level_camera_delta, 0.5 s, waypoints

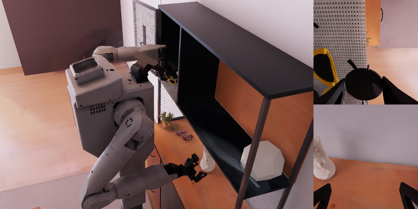R 257 1218 1111, 84 36 40, 43 0 -90, 89. L 54 991 1790, 0 100 0, -97 0 -26, 48. Base. Head 17 57. Camera 1521, 0 56 83, 100 0 0

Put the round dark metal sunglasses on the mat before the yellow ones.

R500500500500500500499 L503520502500499500495
